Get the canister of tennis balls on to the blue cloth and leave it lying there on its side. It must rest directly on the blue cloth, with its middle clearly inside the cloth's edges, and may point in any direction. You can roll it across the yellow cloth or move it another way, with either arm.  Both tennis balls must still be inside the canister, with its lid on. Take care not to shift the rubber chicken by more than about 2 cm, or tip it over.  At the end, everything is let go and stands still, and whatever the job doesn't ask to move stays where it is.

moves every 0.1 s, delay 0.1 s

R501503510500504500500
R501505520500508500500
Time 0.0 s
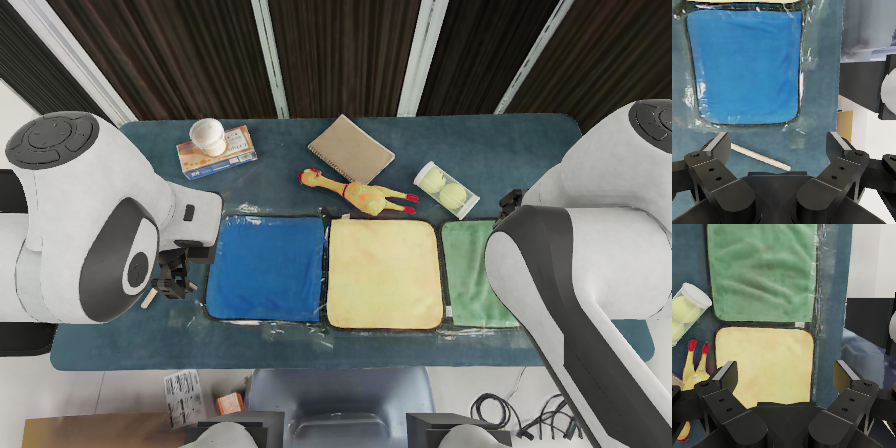C566 R566642297502600503501503400085e564560176 L440644297498600502496502400085e439561177

R502511534500512500500
R503516545499514501500
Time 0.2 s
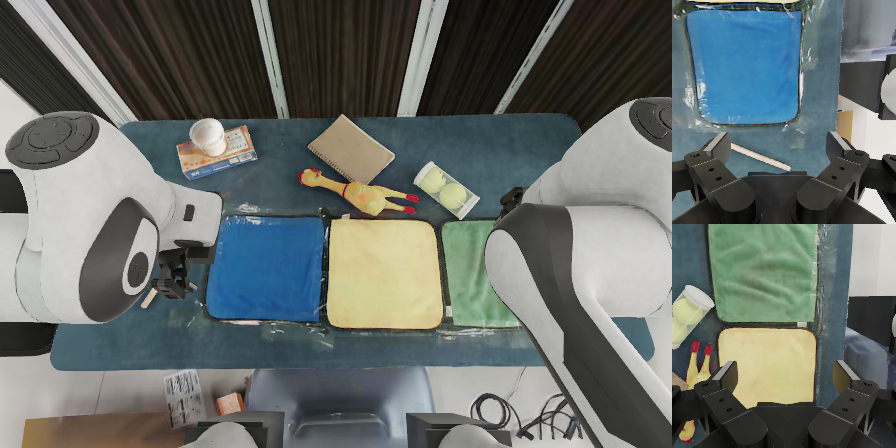C566 R566642300502600505496505400085e564559178 L440644297498600502496502400085e439561177

R503519548498514501500
R502523551497514501500
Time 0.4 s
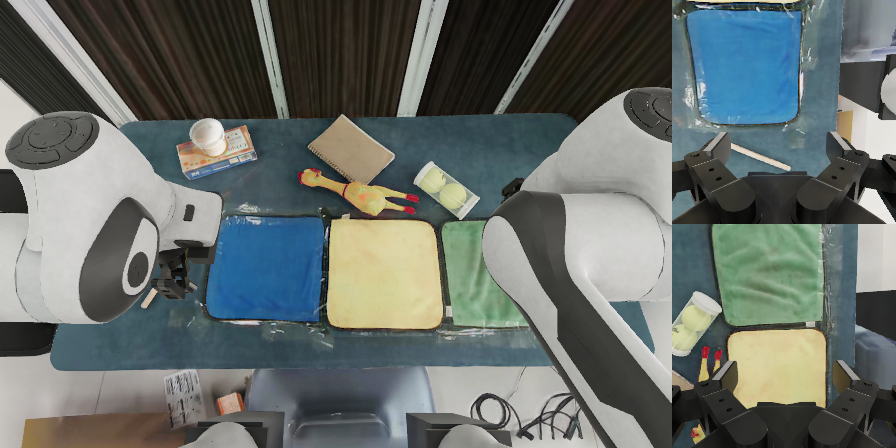C566 R567644305502600505490505401085e563557184 L440644297498600502496502400085e439561177

R501524553497514501500
R500525554497514501500
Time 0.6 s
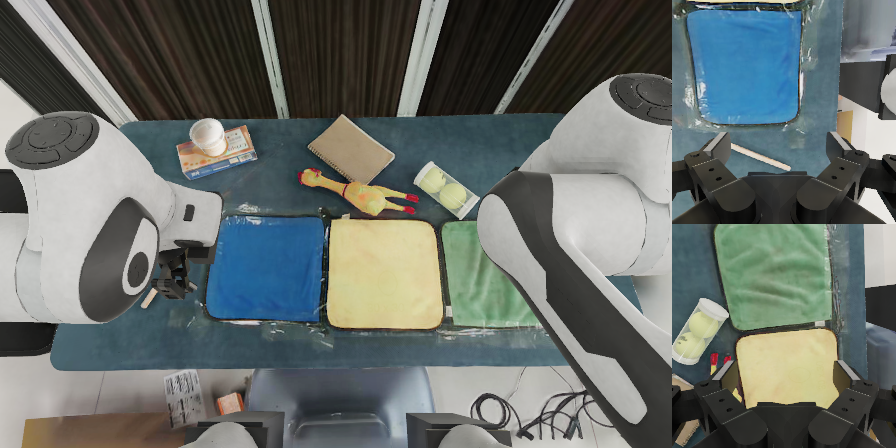C566 R568646312502600504484505401085e563554192 L440644297498600502496502400085e439561177

R500527555497514501500
R500528554498514502500
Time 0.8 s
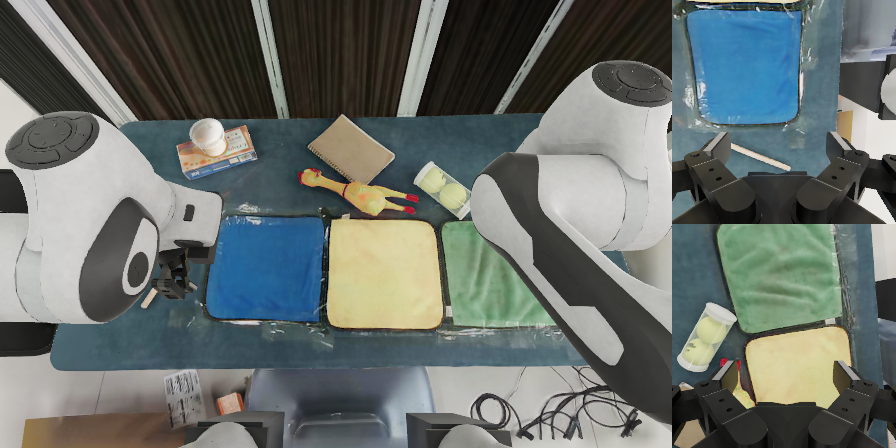C566 R568649318502600503477504403085e563553201 L440644297498600502496502400085e439561177

R500529554498514502500
R500530553498514502500
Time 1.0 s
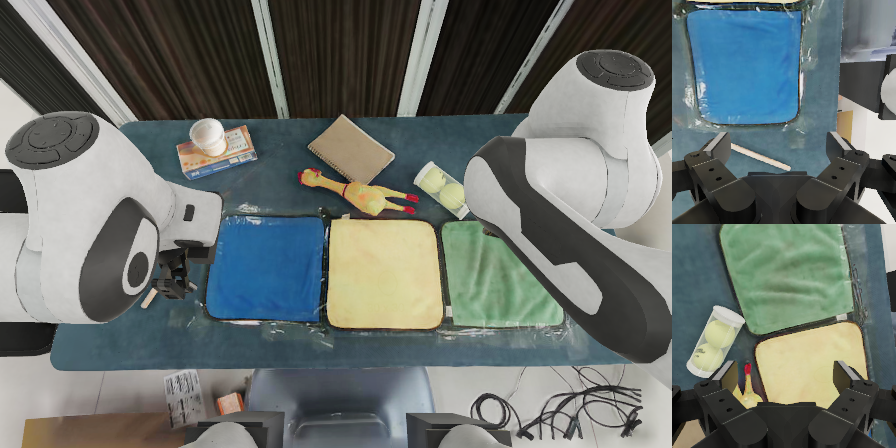C566 R568653325502600503471503404085e563552209 L440644297498600502496502400085e439561177

R500531552498514502500
R500532552499514502500
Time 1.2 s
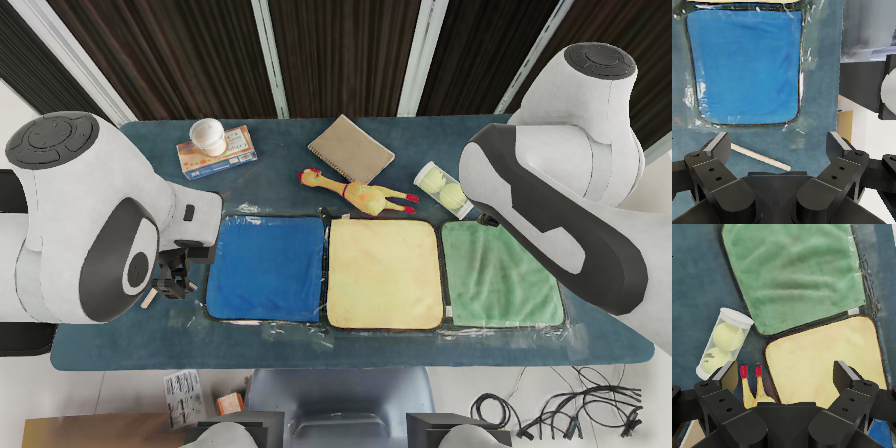C566 R569656331502600502465503406085e564552218 L440644297498600502496502400085e439561177

R500534551499514501500
R500536550499514501500
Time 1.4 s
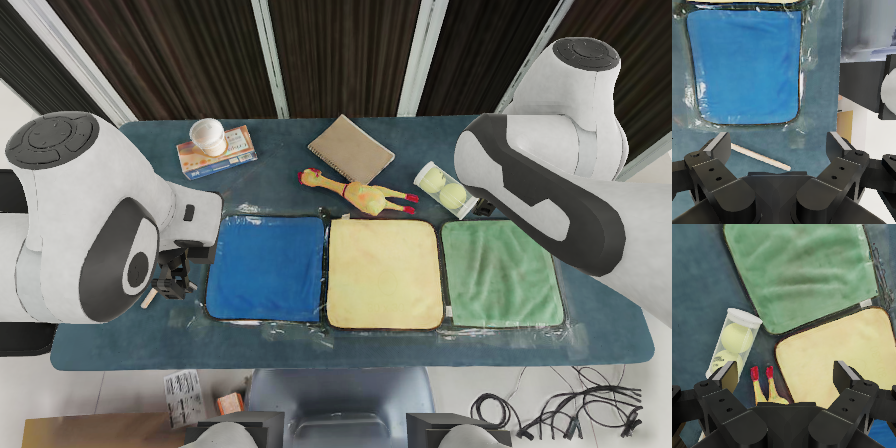C566 R569660338501600502459502409085e564553225 L440644297498600502496502400085e439561177

R500537549499514501500
R501539548499513501500
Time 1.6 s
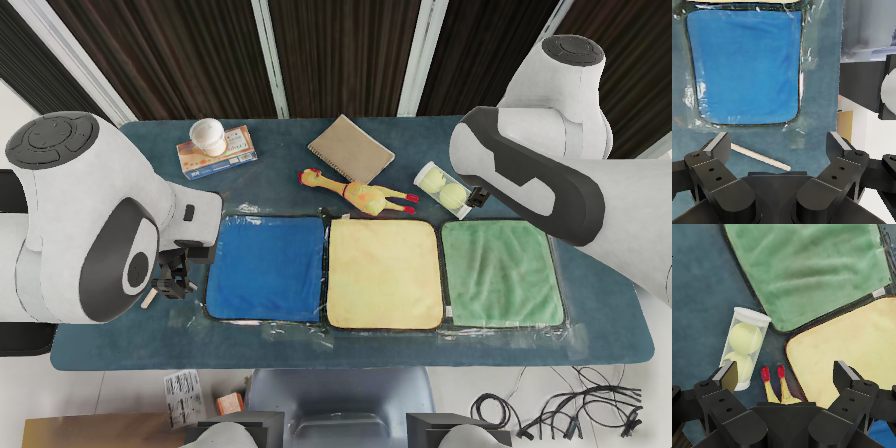C566 R569665343501600501453502411085e565554233 L440644297498600502496502400085e439561177

R502541547499513501500
R502542545499513500500
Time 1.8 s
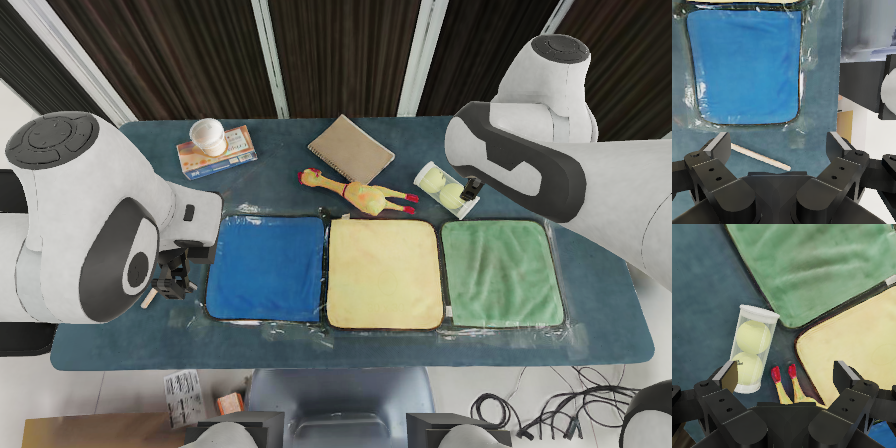C566 R569669349500600501448501414085e566557240 L440644297498600502496502400085e439561177

R502543541499513500500
R502541535499512500500
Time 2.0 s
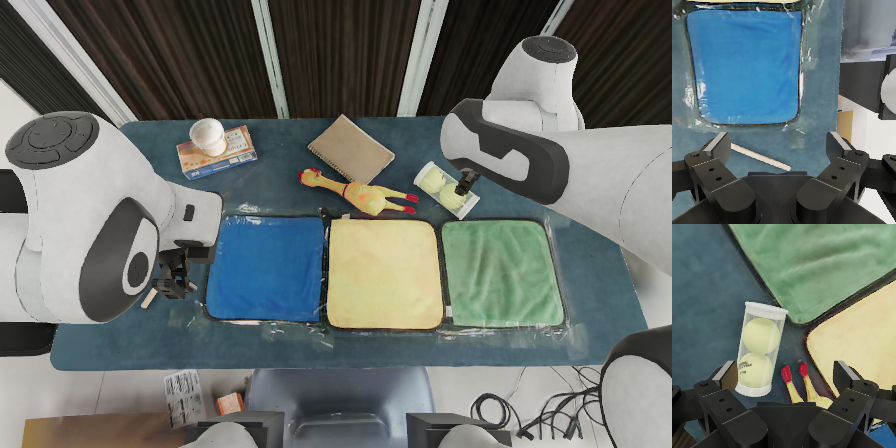C566 R569675354500600500443500418085e566559247 L440644297498600502496502400085e439561177

R503538530499511500500
R503532525500509500500
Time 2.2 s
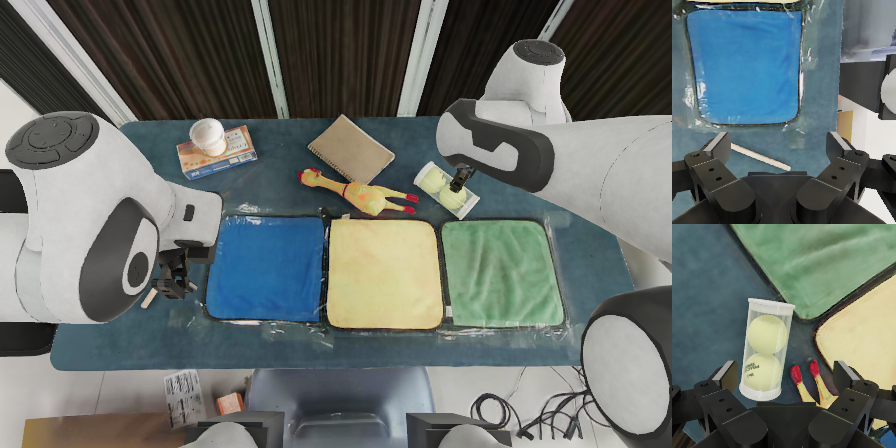C566 R569680358500600500439500421085e567562252 L440644297498600502496502400085e439561177

R503527521500508499500
R502519516500505499500
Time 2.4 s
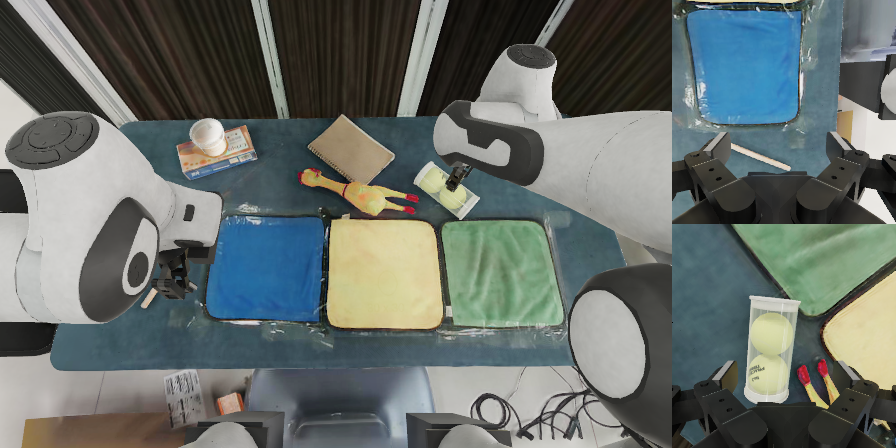C566 R570684360499600499436499423085e567564256 L440644297498600502496502400085e439561177

R502516513500505499500
R501515510501505499500
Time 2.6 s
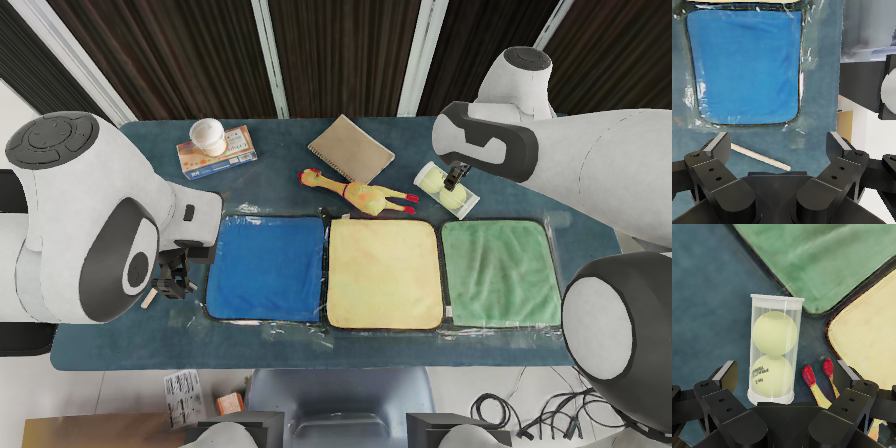C566 R570686361499600499434499424085e567565257 L440644297498600502496502400085e439561177

R501515509501506499500
R501516508501505499500
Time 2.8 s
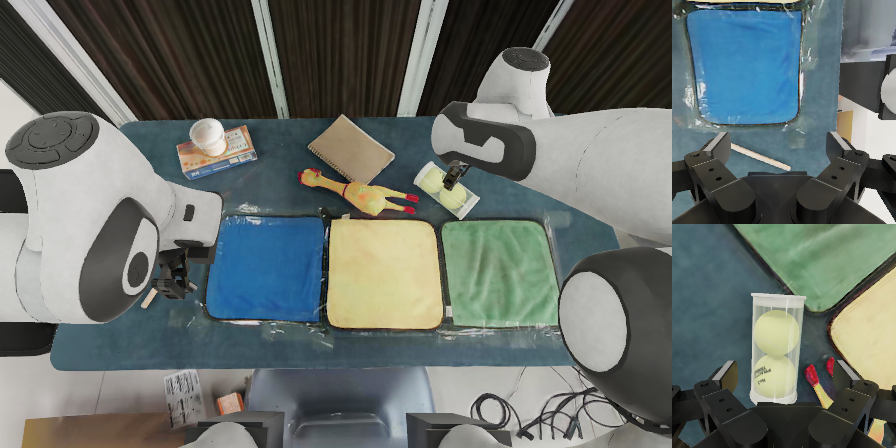C566 R570687362499600499433499426085e567566258 L440644297498600502496502400085e439561177

R501517507500505499500
R501517507500505499500
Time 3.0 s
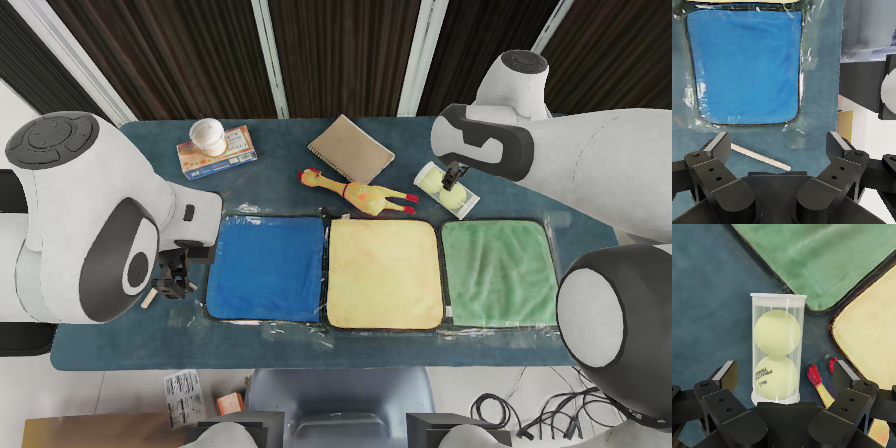C566 R570688362499600499431499427085e567567259 L440644297498600502496502400085e439561177

R501515507500505499500
R500512507501503499500
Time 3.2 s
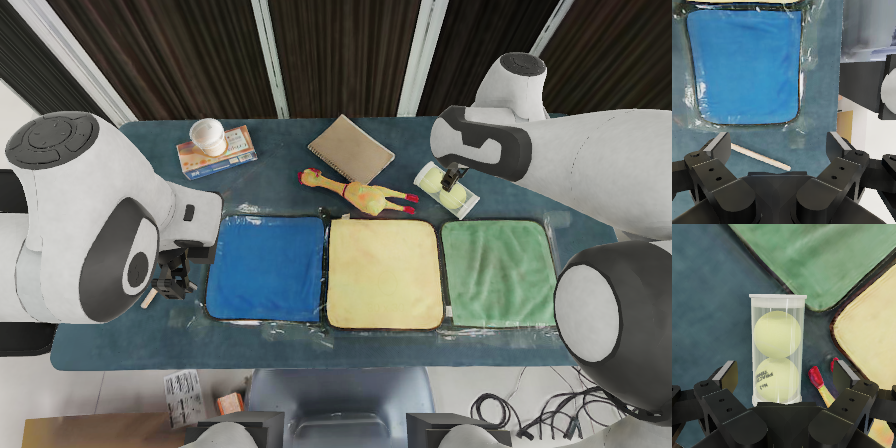C566 R570690362499600499430499429085e567567260 L440644297498600502496502400085e439561177

R500509507
R500507506
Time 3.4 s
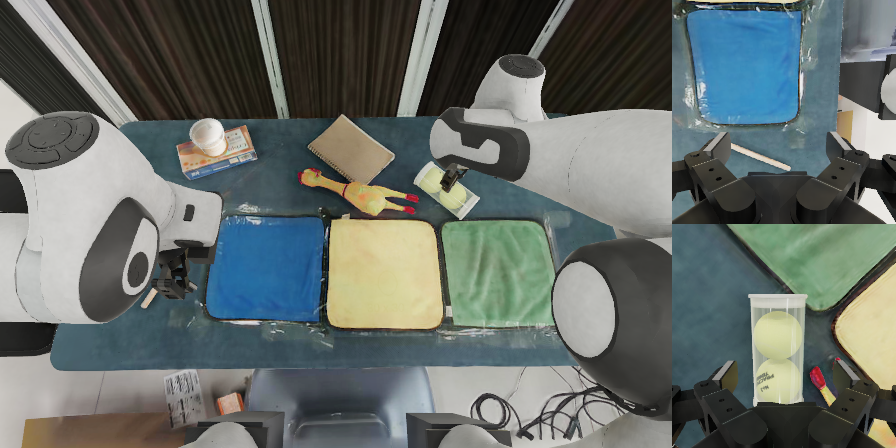C566 R570690363499600499429499429085e567568260 L440644297498600502496502400085e439561177

R500506506
R500506505
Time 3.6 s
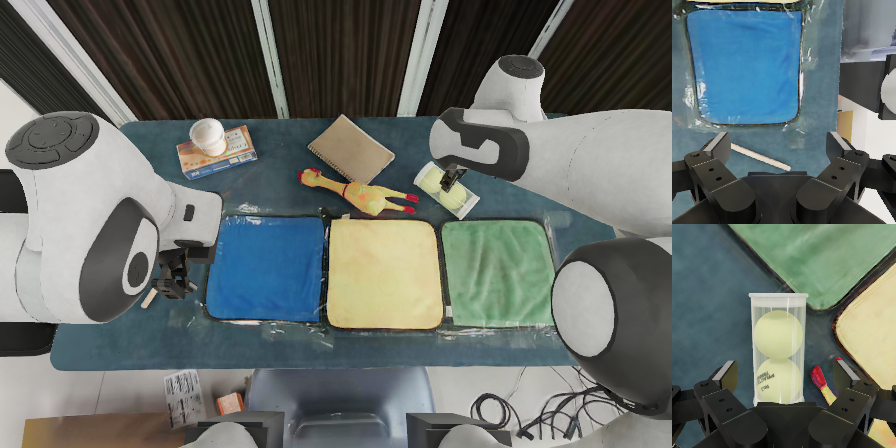C566 R570690363499600500429499429085e567568261 L440644297498600502496502400085e439561177

R500506505
R500505503
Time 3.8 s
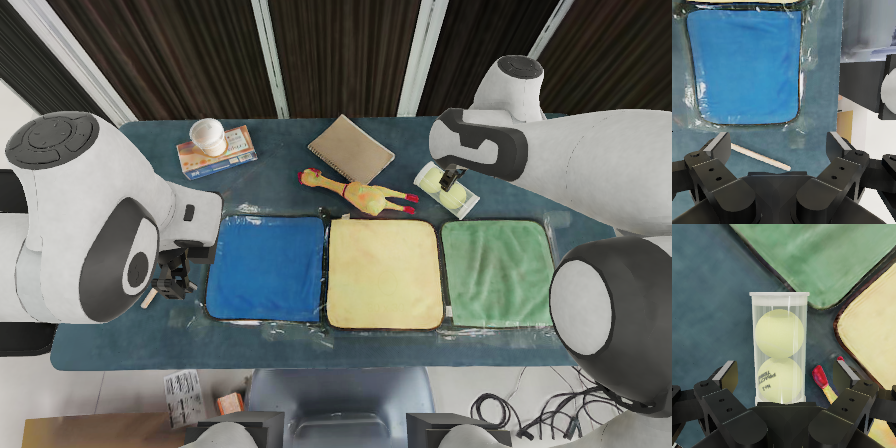C566 R570691363500600500429500430085e567568261 L440644297498600502496502400085e439561177

R501503502
hold
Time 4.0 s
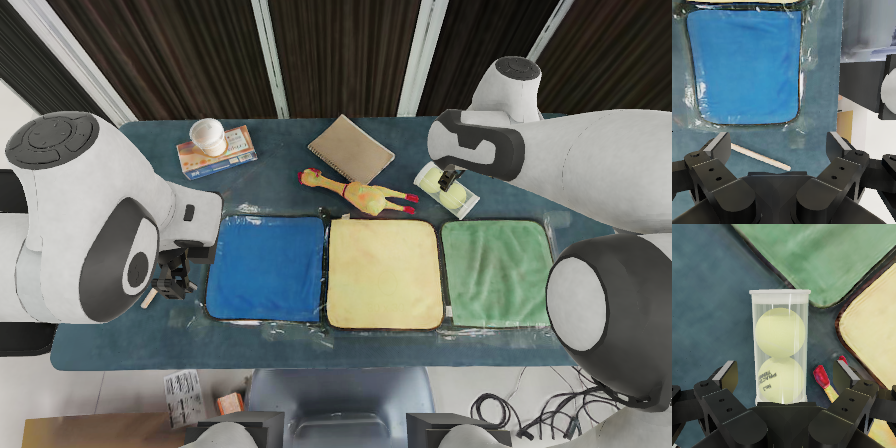C566 R570692364500600500429500430085e567569262 L440644297498600502496502400085e439561177

hold
hold
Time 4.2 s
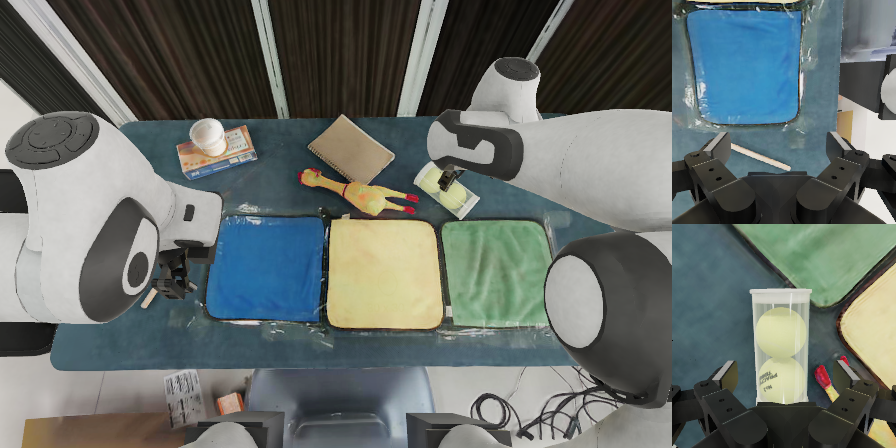C566 R570692364500600500428500430085e567569262 L440644297498600502496502400085e439561177

hold
hold
hold
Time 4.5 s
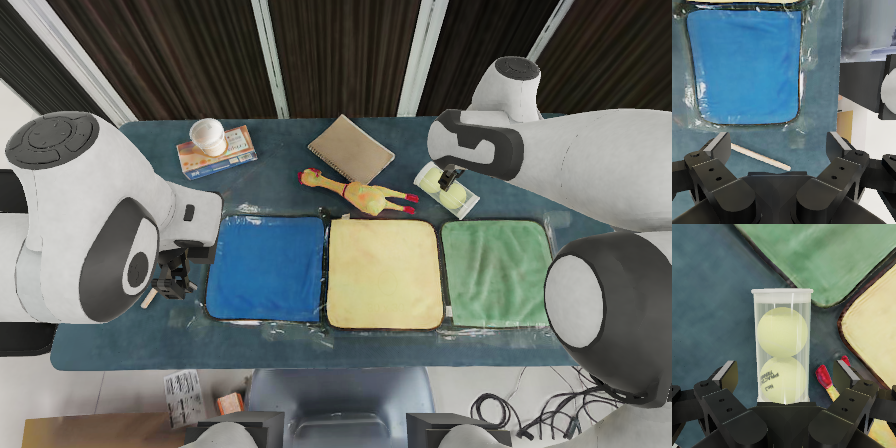C566 R570692364500600500429500430085e567569262 L440644297498600502496502400085e439561177

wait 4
R498509501499501500500
R497519503
R497534504
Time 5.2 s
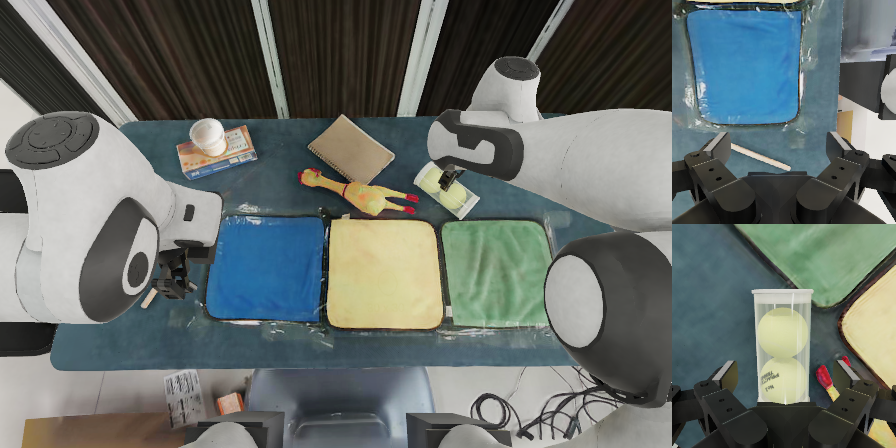C566 R570693364500600500428500430085e567569263 L440644297498600502496502400085e439561177

R497546505
R498544505
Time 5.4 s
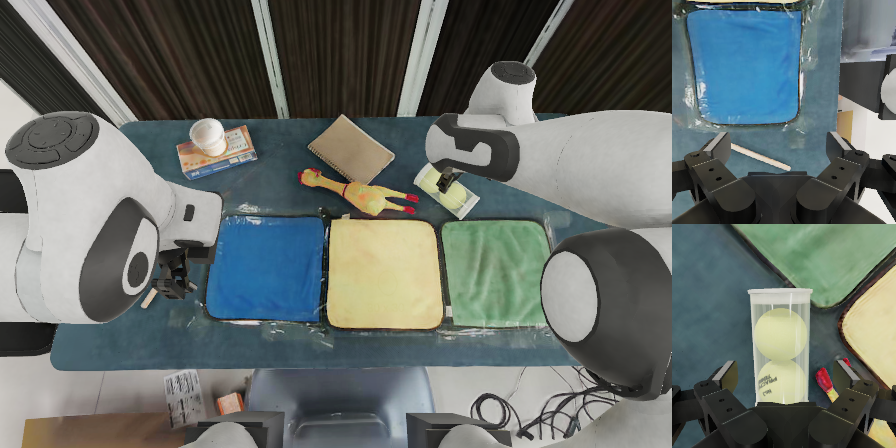C566 R570697364500600499428500430085e567571265 L440644297498600502496502400085e439561177

R499544505
R500540506
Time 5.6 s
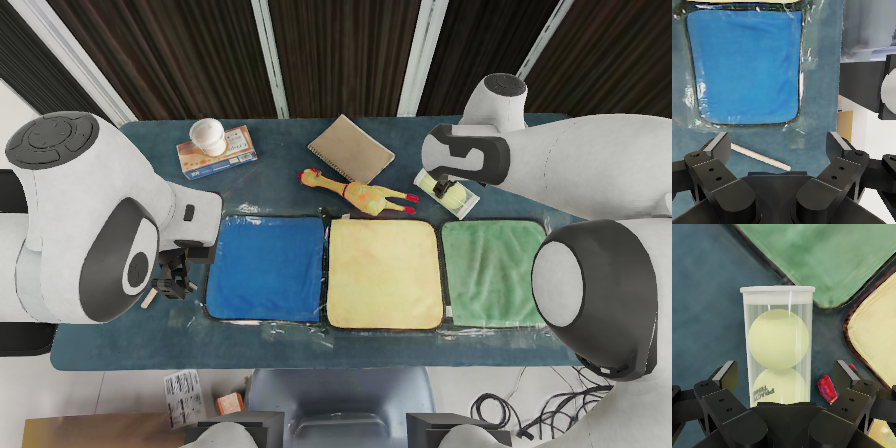C566 R569704364500600499428499430085e567574268 L440644297498600502496502400085e439561177

R501534507
R501529507
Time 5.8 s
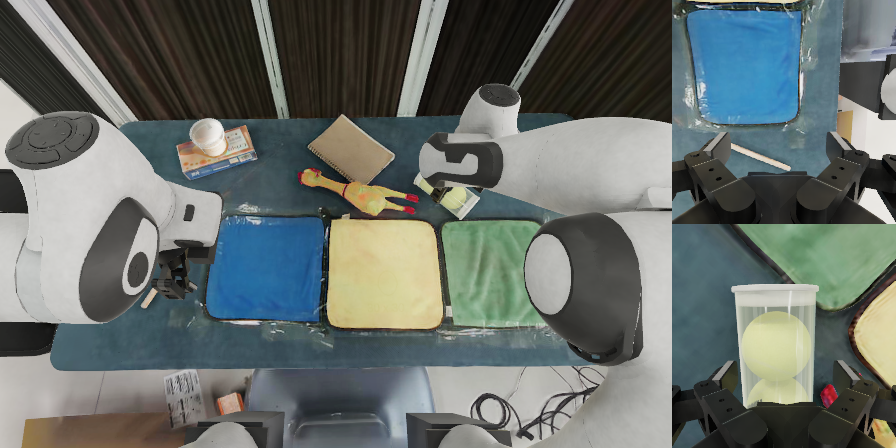C566 R569709364500600499428499430085e567576270 L440644297498600502496502400085e439561177

R501520507
R500512506
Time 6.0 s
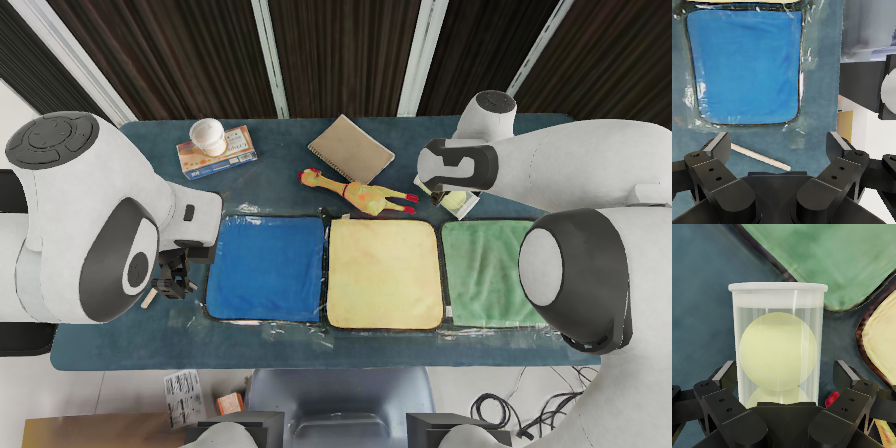C566 R569713364500600499428499431085e567578272 L440644297498600502496502400085e439561177

R500506506500500500495
R500503505501500500495
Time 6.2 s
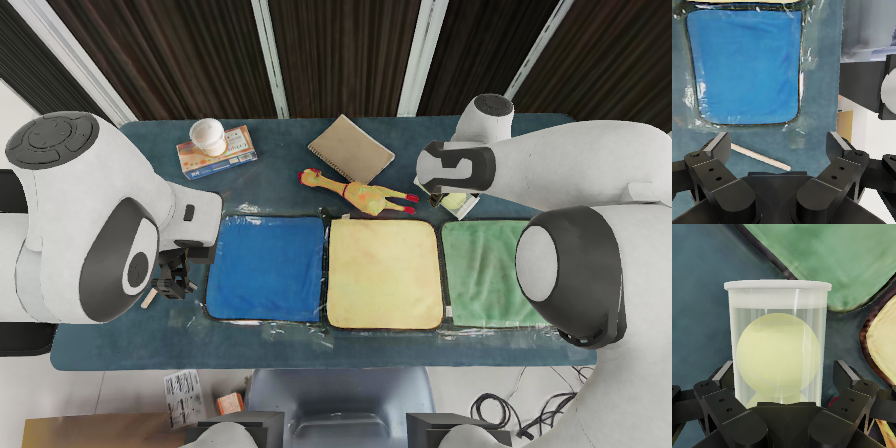C566 R569714364500600499428499430083e567579273 L440644297498600502496502400085e439561177

R501502505
R501503503
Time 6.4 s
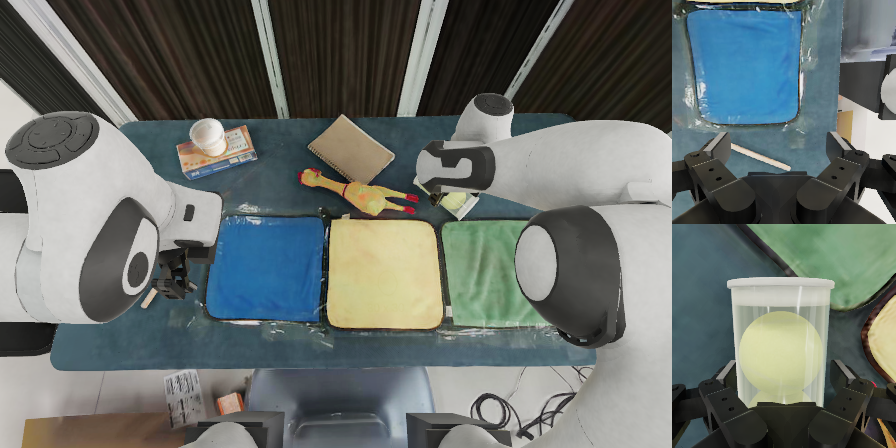C566 R569714365500600499428499430080e567579273 L440644297498600502496502400085e439561177

R501503503
R500503503
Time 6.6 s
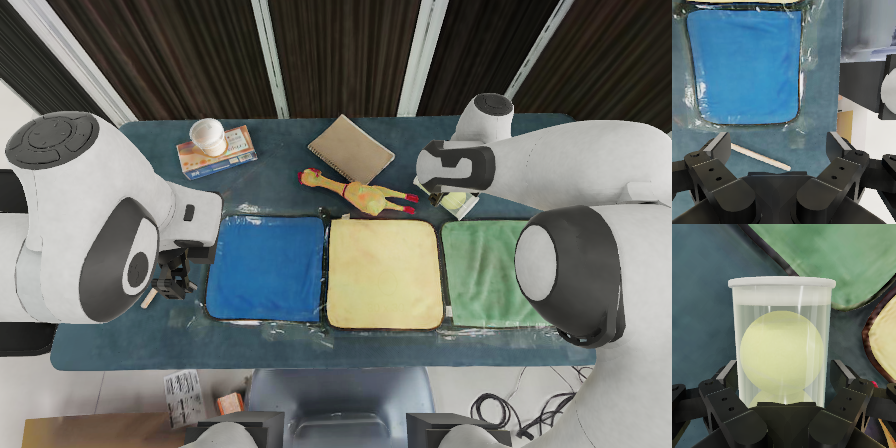C566 R569714365500600499428499431080e567579273 L440644297498600502496502400085e439561177

R500503502
R499502501
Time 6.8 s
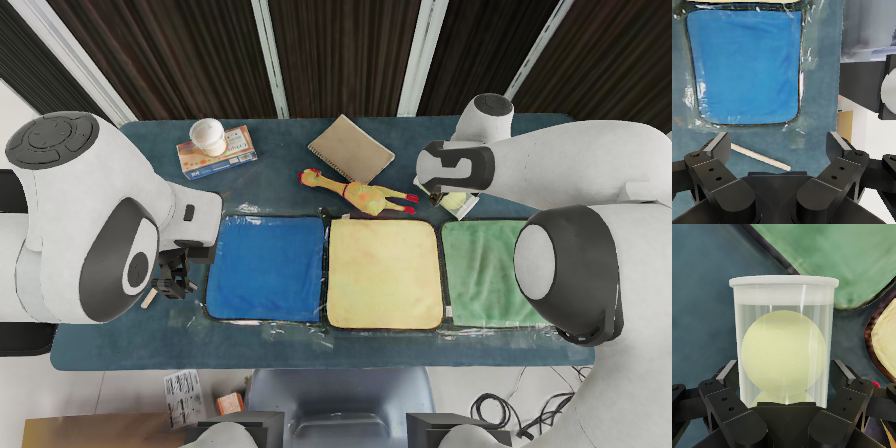C566 R570714365500600499428500431080e567579273 L440644297498600502496502400085e439561177

hold
R500499500
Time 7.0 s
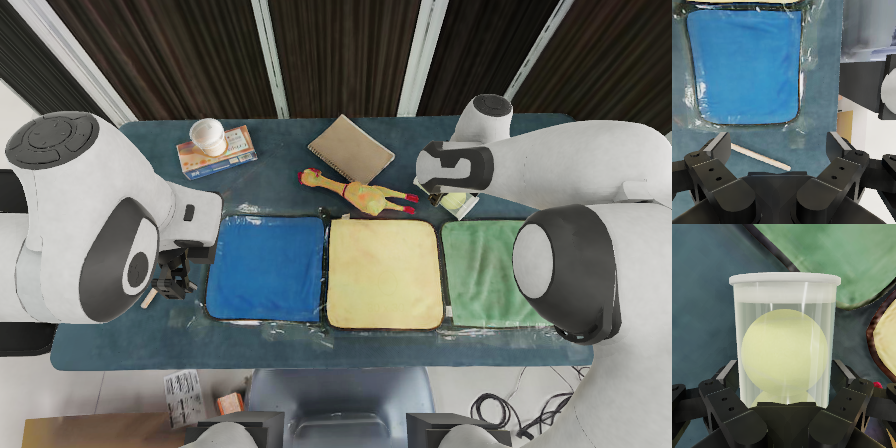C566 R569715365500600499428500430080e567579274 L440644297498600502496502400085e439561177

R500499500500500500460
R500499500500500500460
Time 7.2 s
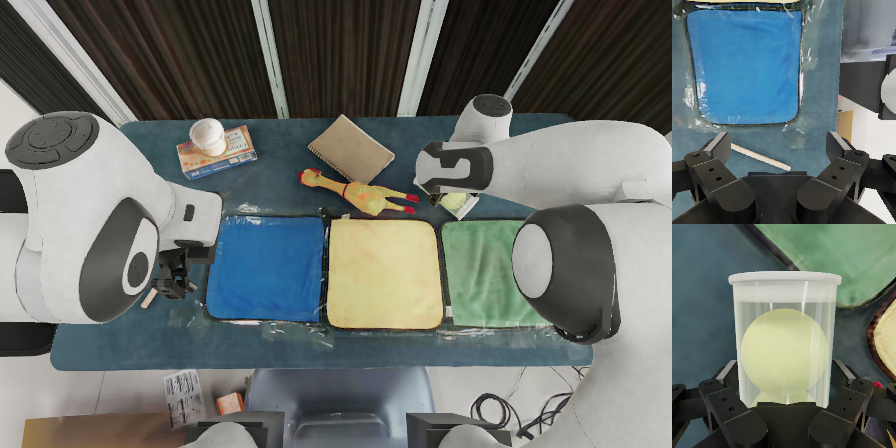C566 R569715365500600500428500430077e567580274 L440644297498600502496502400085e439561177

R500499499499500500460
R500499499499500500460
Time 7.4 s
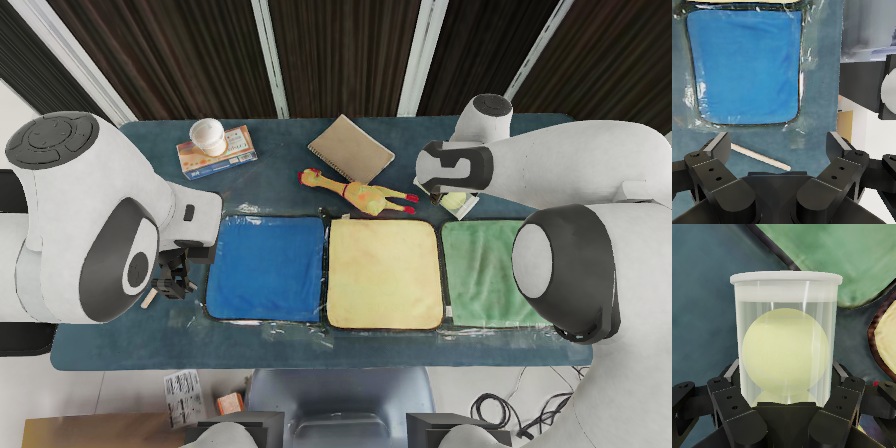C566 R569715366500600500428500430070e567580274 L440644297498600502496502400085e439561177

R500499499499500501460
R500499499499500501460
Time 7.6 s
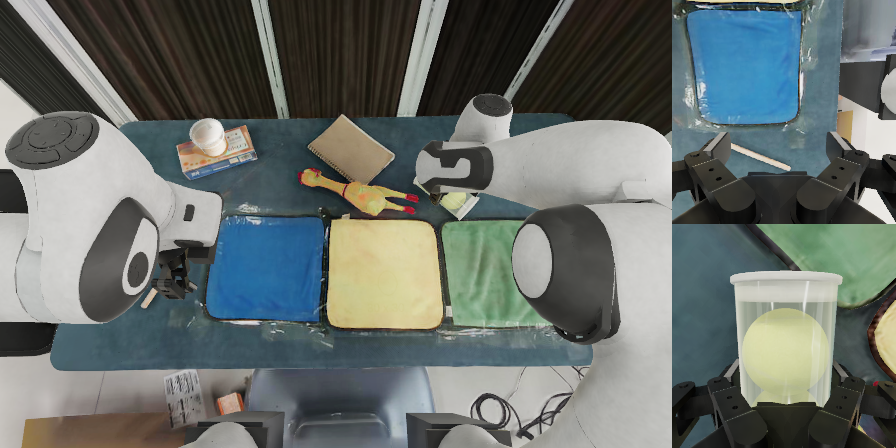C566 R569715366500600500428500430070e567580274 L440644297498600502496502400085e439561177

hold
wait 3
R499488499
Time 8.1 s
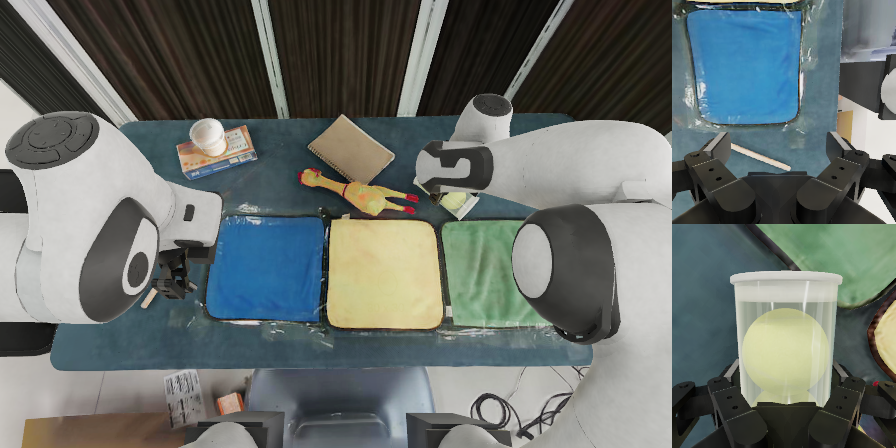C566 R570715366500600499428500430070e567580274 L440644297498600502496502400085e439561177

R499477499
R495457498
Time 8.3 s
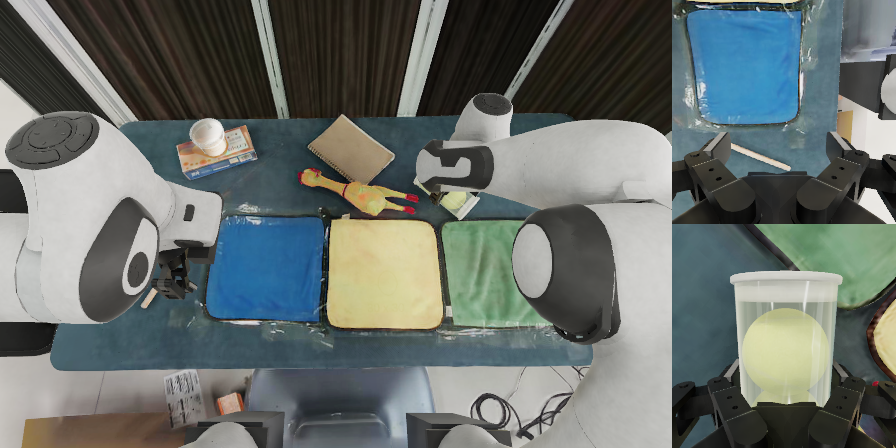C566 R570714366500600499428499431070e567579273 L440644297498600502496502400085e439561177

R491438495
R483427490
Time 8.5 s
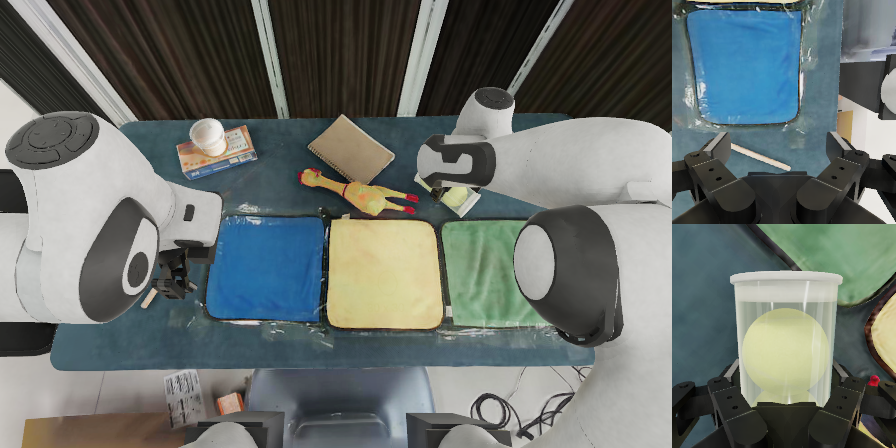C566 R570709367500600498428499431070e567577271 L440644297498600502496502400085e439561177

R476424486
R478444484
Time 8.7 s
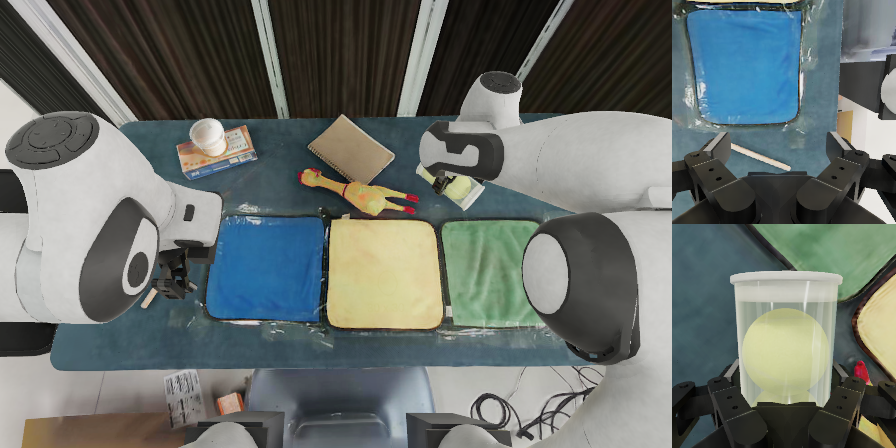C566 R568698367500600499429499430070e566573267 L440644297498600502496502400085e439561177

R483467484
R491488484
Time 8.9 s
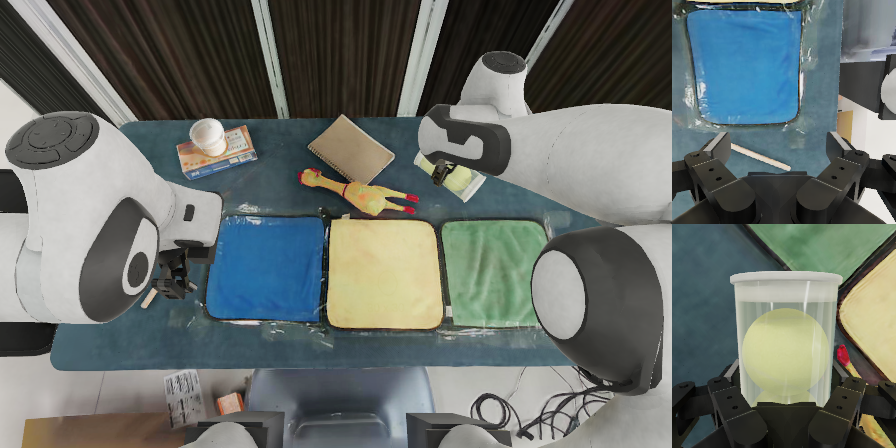C566 R565690367500600499429500429070e565570263 L440644297498600502496502400085e439561177

R496499486
R497502488
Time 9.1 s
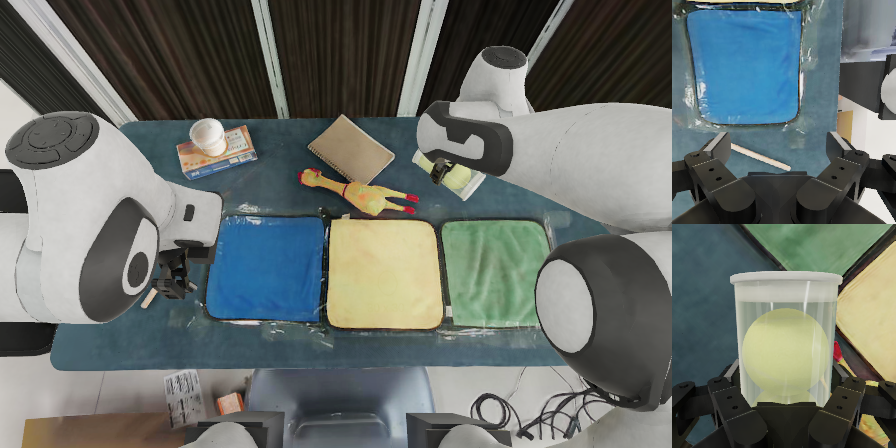C566 R564690366500600499429499429070e565569262 L440644297498600502496502400085e439561177

R497500490
R498497493
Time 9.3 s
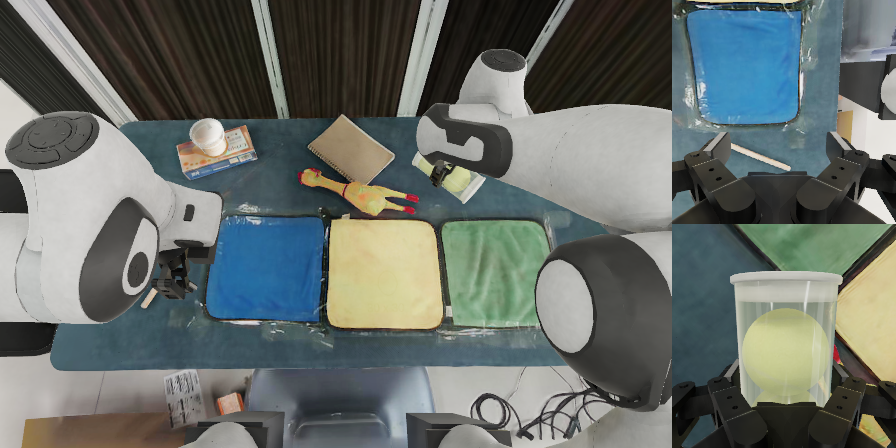C566 R564691364500600498429498430070e565569262 L440644297498600502496502400085e439561177

R498495495
R498495498
